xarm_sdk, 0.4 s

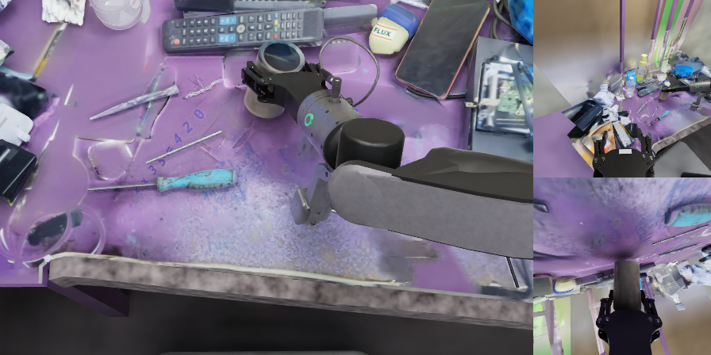R 532 -16 96, 73 30 -62, -18 95 26, 59. L 363 419 294, 74 -32 -59, -40 -92 -1, 70. Camera 151 9 851, 30 -1 -95, -1 -100 1
right.set_servo_cartesian([532.3, -16.4, 95.7, 157.5, 48.2, 173.4])
right.set_gripper_position(716)
left.set_servo_cartesian([363.2, 419.2, 293.8, -179.0, -53.6, -24.5])
left.set_gripper_position(850)

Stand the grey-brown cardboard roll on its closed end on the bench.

right.set_servo_cartesian([536.5, 2.3, 87.2, 175.2, 58.5, 190.6])
right.set_gripper_position(592)
